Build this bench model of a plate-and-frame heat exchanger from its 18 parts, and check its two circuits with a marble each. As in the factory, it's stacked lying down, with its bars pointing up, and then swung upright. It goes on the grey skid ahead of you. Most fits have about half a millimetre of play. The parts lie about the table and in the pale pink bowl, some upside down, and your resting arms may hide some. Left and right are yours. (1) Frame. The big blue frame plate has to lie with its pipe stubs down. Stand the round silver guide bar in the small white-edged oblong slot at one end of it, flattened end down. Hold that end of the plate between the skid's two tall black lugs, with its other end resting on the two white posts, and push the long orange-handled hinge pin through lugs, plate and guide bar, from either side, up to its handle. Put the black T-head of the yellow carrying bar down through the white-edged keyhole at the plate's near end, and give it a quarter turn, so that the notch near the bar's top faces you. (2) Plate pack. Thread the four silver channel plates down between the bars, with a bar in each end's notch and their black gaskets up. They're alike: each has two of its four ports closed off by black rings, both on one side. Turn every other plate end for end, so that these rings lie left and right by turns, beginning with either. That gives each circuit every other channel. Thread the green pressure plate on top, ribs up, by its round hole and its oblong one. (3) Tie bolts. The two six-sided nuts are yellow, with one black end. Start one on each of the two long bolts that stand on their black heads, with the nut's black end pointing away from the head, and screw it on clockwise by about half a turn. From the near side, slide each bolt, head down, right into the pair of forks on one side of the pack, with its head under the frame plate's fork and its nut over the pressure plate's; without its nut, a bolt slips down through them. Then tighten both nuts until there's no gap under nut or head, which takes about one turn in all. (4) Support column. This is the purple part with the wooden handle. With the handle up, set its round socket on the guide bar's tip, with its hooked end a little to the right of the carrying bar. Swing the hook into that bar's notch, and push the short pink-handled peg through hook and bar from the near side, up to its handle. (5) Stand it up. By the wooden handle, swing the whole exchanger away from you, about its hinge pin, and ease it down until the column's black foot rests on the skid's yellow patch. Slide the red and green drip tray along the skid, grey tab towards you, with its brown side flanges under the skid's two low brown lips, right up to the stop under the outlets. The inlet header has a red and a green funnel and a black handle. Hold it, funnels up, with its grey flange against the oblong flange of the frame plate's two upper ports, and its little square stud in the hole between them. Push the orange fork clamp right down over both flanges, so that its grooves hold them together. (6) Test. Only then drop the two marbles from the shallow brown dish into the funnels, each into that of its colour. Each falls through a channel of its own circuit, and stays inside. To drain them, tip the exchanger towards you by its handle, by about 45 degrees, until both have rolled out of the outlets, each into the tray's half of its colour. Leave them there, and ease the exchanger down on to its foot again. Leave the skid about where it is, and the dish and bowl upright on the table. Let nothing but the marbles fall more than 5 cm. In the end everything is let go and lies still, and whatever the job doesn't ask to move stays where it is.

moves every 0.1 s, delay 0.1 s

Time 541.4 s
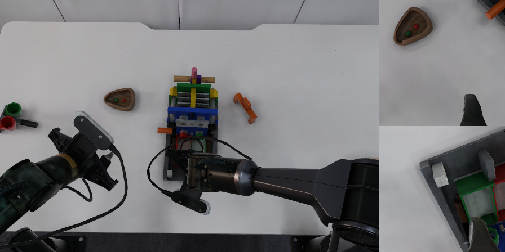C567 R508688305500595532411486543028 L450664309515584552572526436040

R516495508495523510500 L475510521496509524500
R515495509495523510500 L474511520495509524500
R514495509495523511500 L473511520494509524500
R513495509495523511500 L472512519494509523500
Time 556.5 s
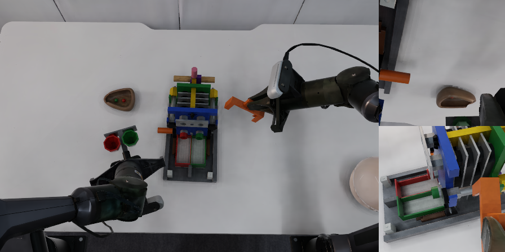C567 R536667336425564516527508596008 L467682304485584552404501471017

L535494490497510499490
L541492490496512499490
L530493492497509500490
L529493493497509501490
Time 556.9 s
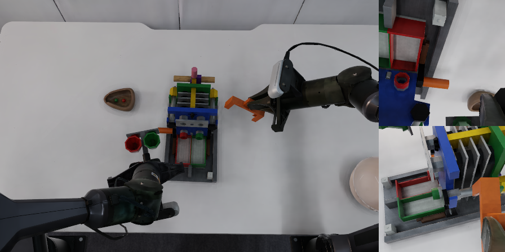C567 R536667336425564516527508596008 L479680302493586550402503482017

L532492494496509502490
L537490495496511502490
L528492495497509502490
L524493496497508502490
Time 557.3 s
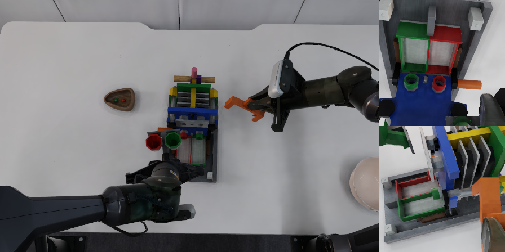C567 R536667336425564516527508596008 L490678301498588548400503492017

L521494497498507502490
L521493498498507502490
L518494497498506502490
L514495497498505502490
